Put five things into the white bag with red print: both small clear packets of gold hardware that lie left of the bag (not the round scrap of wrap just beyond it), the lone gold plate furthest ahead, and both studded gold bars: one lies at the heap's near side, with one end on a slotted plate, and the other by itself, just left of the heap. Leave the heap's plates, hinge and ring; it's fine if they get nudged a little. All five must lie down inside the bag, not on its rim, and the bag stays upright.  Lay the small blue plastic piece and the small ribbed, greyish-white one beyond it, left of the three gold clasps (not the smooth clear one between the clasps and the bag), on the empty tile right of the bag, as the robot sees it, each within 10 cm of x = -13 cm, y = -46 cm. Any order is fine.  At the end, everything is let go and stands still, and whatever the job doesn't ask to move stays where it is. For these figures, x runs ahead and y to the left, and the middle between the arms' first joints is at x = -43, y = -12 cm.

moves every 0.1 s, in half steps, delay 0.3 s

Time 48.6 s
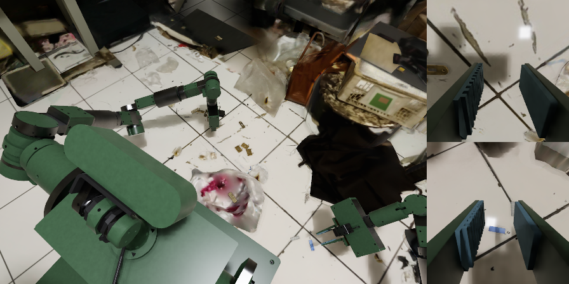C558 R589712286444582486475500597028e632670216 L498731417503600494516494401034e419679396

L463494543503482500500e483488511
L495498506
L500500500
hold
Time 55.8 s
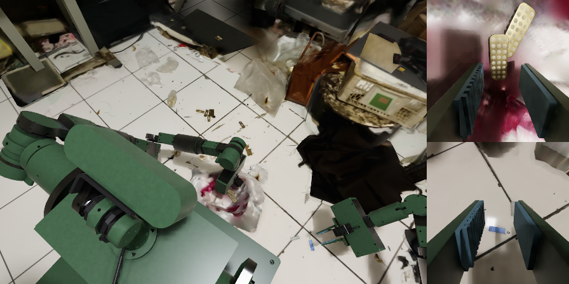C558 R589712286444582486475500597028e632670216 L514734339494599487447486416034e444691369

L509442528504482495518
L503484508
hold
hold
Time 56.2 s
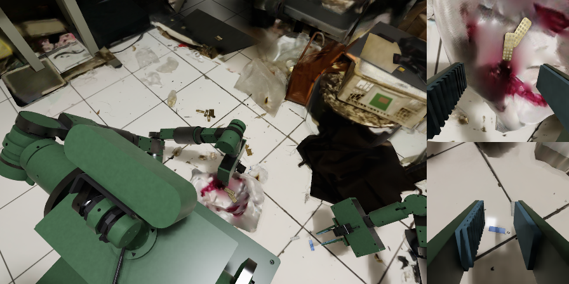C558 R589712286444582486475500597028e632670216 L516718345498599488457489410067e447688369

hold
L510506513500494500500e499496506
L535518549500478497500e497486520
L562532601504456495500e495476539
L576542656506438491500e492464552
L577542700509430486500e488456560
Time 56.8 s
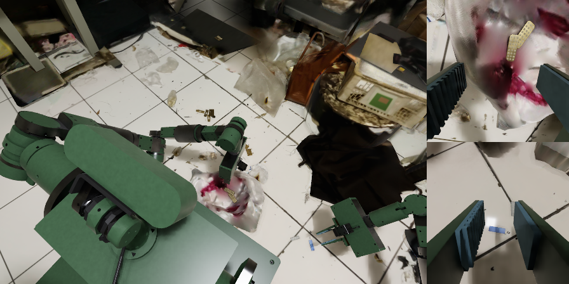C558 R589712286444582486475500597028e632670216 L518718348499599488461489409067e448686371

L563536731511426484500e489450561
L543526741512428483500e489448558
L519514724513438485500e489452551
L501504680510452487500e489460538
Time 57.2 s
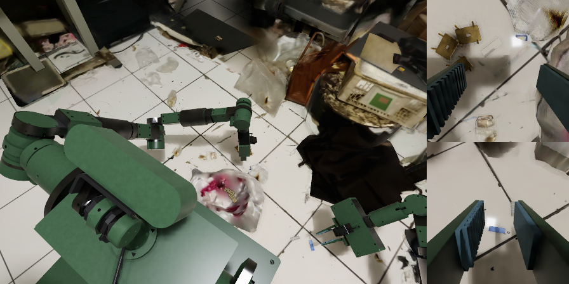C558 R589712286444582486475500597028e632670216 L533727382512599495506494400067e446679381

L496498611507472492500e493476523
L498498544503490498500e497490510
L500498507
hold
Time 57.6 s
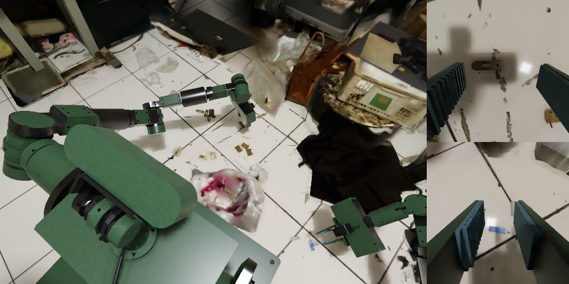C558 R589712286444582486475500597028e632670216 L537730422520598509543500410067e444671390

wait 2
L501506502e503500498
L501520502496500505500e518490494
L503536500494500512500e536476488
L503542498492502513500e548468484
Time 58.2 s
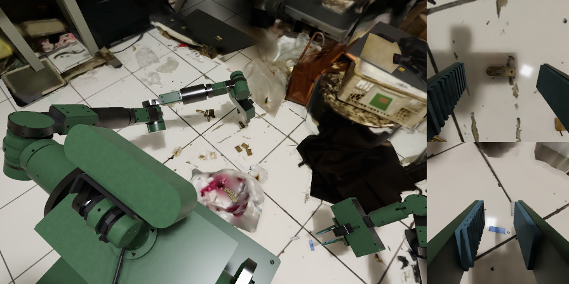C558 R589712286444582486475500597028e632670216 L537730428521597511547500412067e445669391

L500540493492502513500e548468481
L496532491492500513500e542470483
L497518492496500508500e530478487
L500506497e511492494
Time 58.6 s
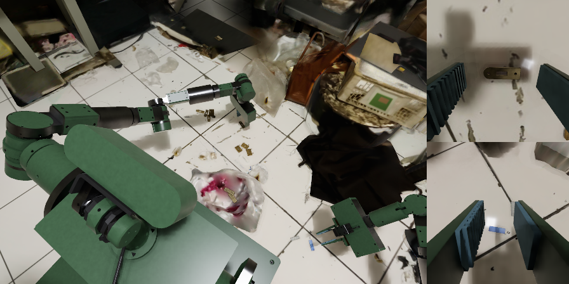C558 R589712286444582486475500597028e632670216 L536738427512599507547500412067e451665389

hold
hold
hold
hold
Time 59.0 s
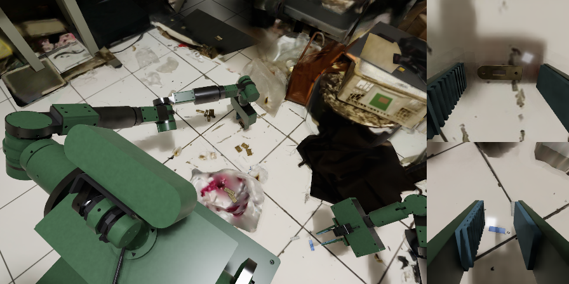C558 R589712286444582486475500597028e632670216 L536741426508600504547500412067e456661387

L498504501500502500495
L498510501500502500495
L498512501
L498510501
L500510500
L500508500
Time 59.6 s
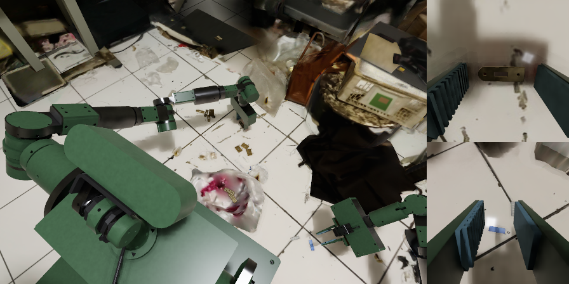C558 R589712286444582486475500597028e632670216 L536742427508600505546500411062e456661386

L500508500
L500508500
L500504500500500500479
L500502500500500500479
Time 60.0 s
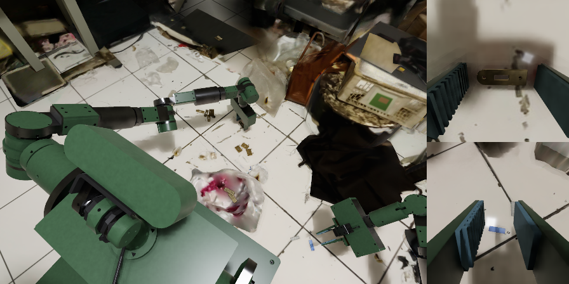C558 R589712286444582486475500597028e632670216 L536744427508600504546500411062e456661386

L500502500500500500492
hold
hold
hold
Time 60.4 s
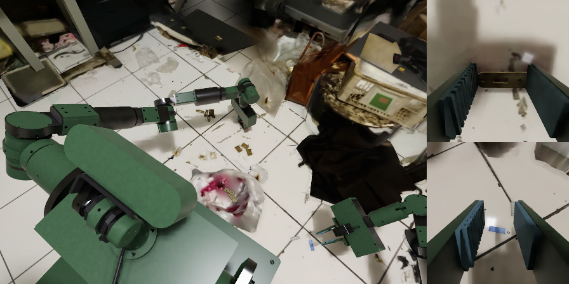C558 R589712286444582486475500597028e632670216 L537744426508600504546500411045e457661386

L499502498498500501506
hold
hold
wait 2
L498498501
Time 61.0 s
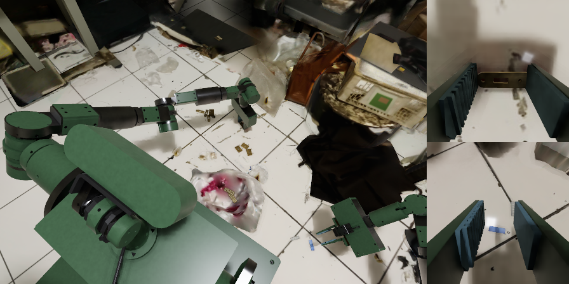C558 R589712286444582486475500597028e632670216 L537744426508600504546500411045e458660385

L498496501
L498490501
L500486500
L500490500
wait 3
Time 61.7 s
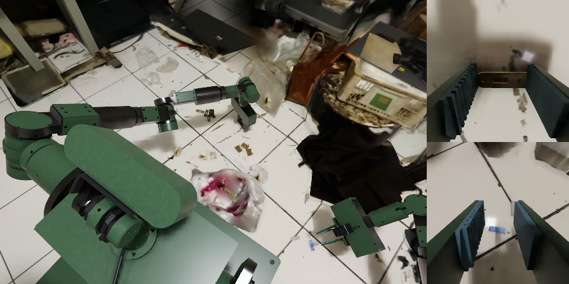C558 R589712286444582486475500597028e632670216 L536743426507600504545500411045e457660386

hold
L500474497
L499448496
L493422475491510502500
L488406454481518505500
L494440472488512504500
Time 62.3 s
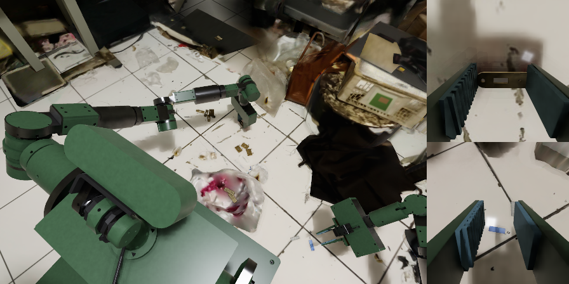C558 R589712286444582486475500597028e632670216 L536739426507600504546500411045e456660387

L499484496
hold
hold
hold
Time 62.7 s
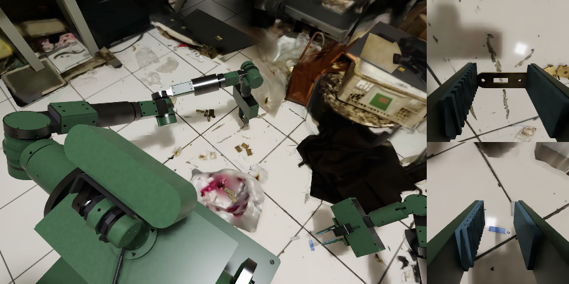C558 R589712286444582486475500597028e632670216 L535725420506600495539493408045e455657390

hold
L502498493e497504500
L510496470499500498500e496510498
L517494439e494520495
L518492408496502498500e493528490
L515490381493504498500e490534487
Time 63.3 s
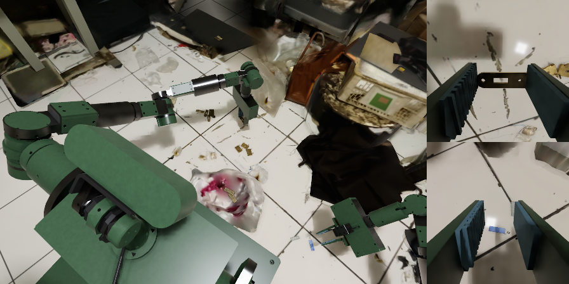C558 R589712286444582486475500597028e632670216 L535725419505600495538493408045e455658389

L505492361492506499500e489536486
L492492340491508502500e489540483
L475492328490510503500e490540480
L457492321490512503500e487542480
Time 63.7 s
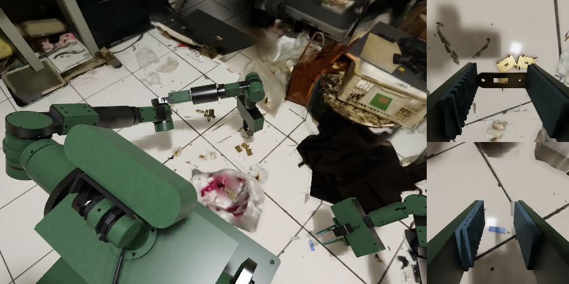C558 R589712286444582486475500597028e632670216 L539722397507599492537490408045e453663387

L441490326489512506500e486542478
L429490340489514506500e487538480
L425488361491514504500e487534482
L428488389492510506500e489528483
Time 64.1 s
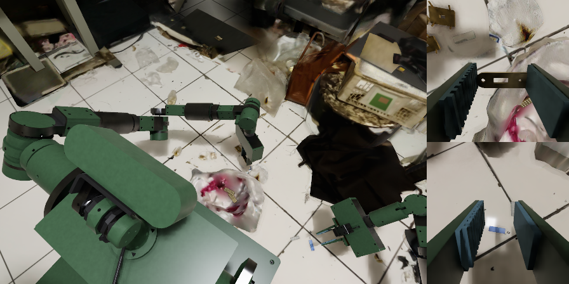C558 R589712286444582486475500597028e632670216 L532720361504599484531484406045e451672383

L443492418494508505500e493520488
L465496454497506502500e497512492
L486498485e499504496
hold
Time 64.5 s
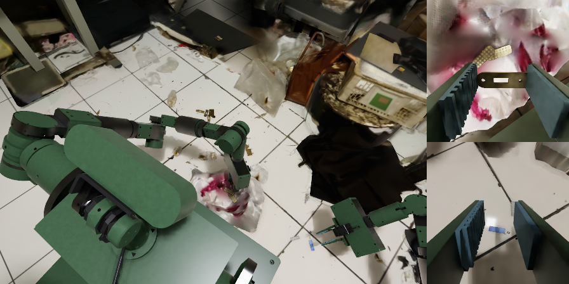C558 R589712286444582486475500597028e632670216 L518717333499597478524479405045e449678380

hold
hold
hold
L504538499e490522487
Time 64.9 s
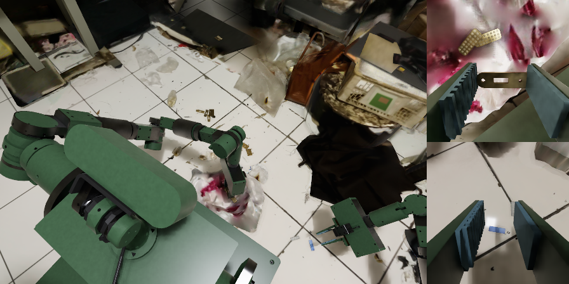C558 R589712286444582486475500597028e632670216 L515717329497597476522478405045e447680378

L504612499e465560464
L495630496e457568457
L490568497e476536478
L498514497
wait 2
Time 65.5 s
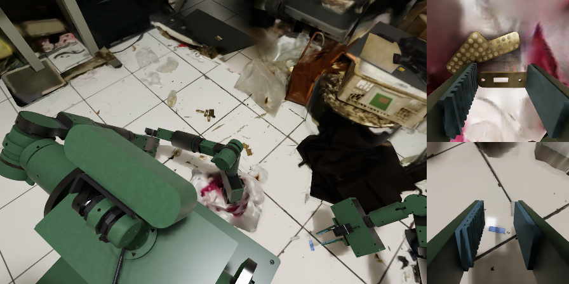C558 R589712286444582486475500597028e632670216 L514736329496597477523478405045e442689373

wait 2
L500498500500500500518
L500498500500500500518
L500488500500500500507e502522466
L500478500e505528454
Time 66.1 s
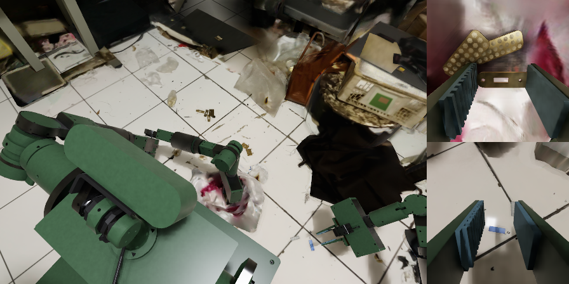C558 R589712286444582486475500597028e632670216 L514736329497597476523478405045e442690373

L496458498
L494440505
L481420522504486502493e512494499
L467404533507474502493e510492503
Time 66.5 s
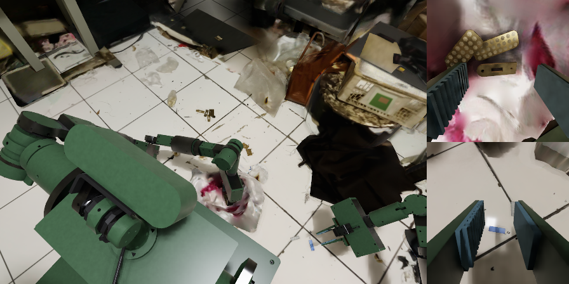C558 R589712286444582486475500597028e632670216 L514733330497597477523478405062e442692368

L455408544508470501500
L448416554510470503500
L467454533506484501500
L492488509e494486525
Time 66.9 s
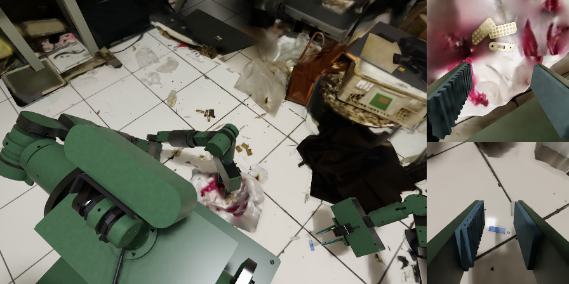C558 R589712286444582486475500597028e632670216 L509715335498598480535481408055e444691368

Le496488521
hold
hold
hold
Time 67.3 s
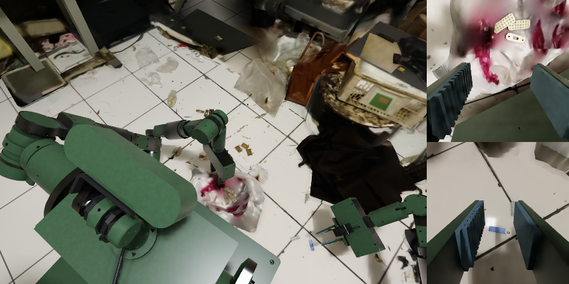C558 R589712286444582486475500597028e632670216 L503707340500598483544485412055e444689372

L490512520500492500500e478514501
L456544574499472498500e424546503
L403580634503450500500e357574501
L344602671512436506500e310580491
L304594675520436510500e297564481
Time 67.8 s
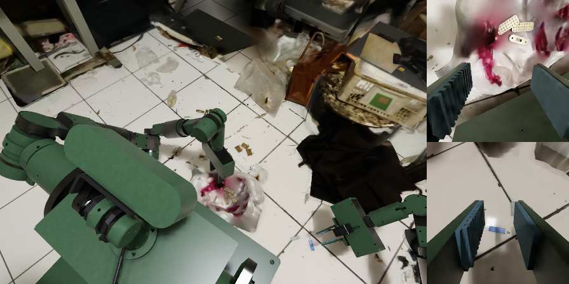C558 R589712286444582486475500597028e632670216 L502709344502598483549484414055e438691373

L303570645522446513500e320538478
L361538588517466512500e382516484
L443514534506488505500e454504492
L489502506
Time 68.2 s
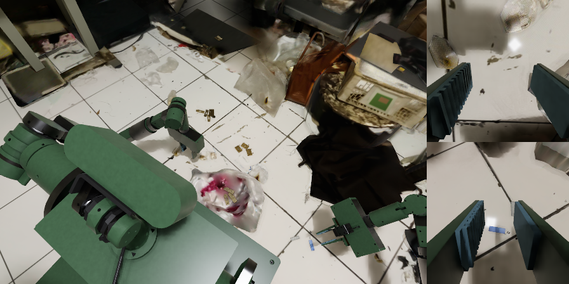C558 R589712286444582486475500597028e632670216 L474725375504600492578492439055e406704372

hold
hold
hold
L503518500
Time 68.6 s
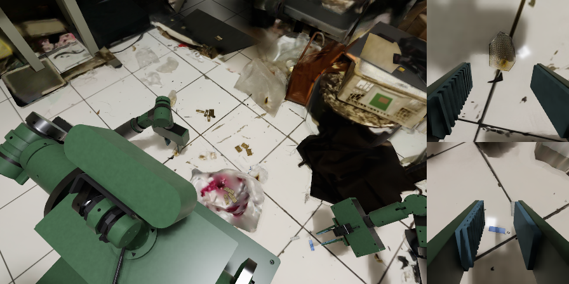C558 R589712286444582486475500597028e632670216 L456730386500600500587500451055e391706370

L506534501500502500500
L504542499500504500500e466488518
L503538500e464484525
L497528502501502502500
L498522501
L500520500
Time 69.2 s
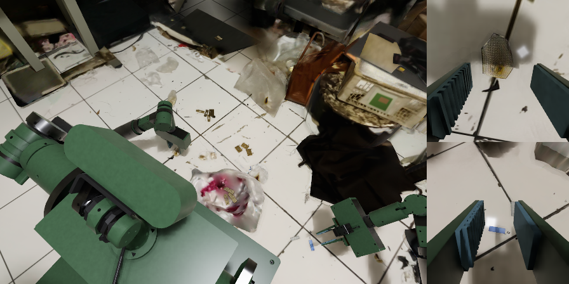C558 R589712286444582486475500597028e632670216 L458736386500600500586500449055e388705370

L500518500e484490515
L500514500e485488519
L497510502
L498510501
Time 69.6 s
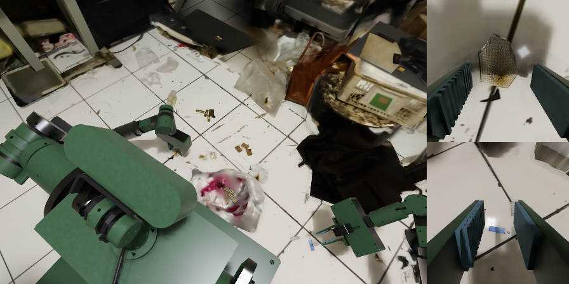C558 R589712286444582486475500597028e632670216 L458741386500600500586500448055e385704371

L500512500
L500508500
L500506500e493492510
L500508500e491492512
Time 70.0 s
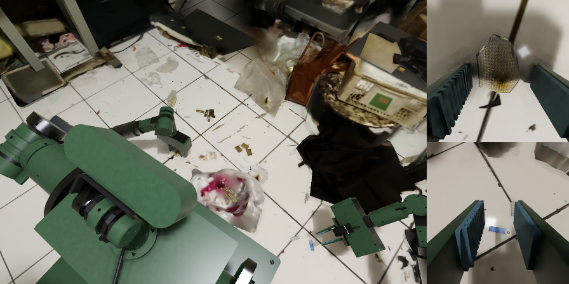C558 R589712286444582486475500597028e632670216 L458743386500600500586500448055e382703373

L498506501500502500467
L500502500500500500467
L499500498500500500482
L499496498
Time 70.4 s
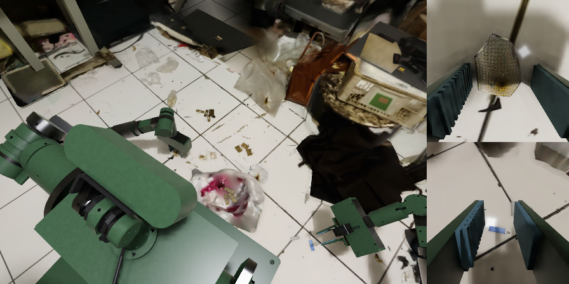C558 R589712286444582486475500597028e632670216 L458744386500600500585500448048e381702374

L500496500
hold
L500500500500500500507
hold
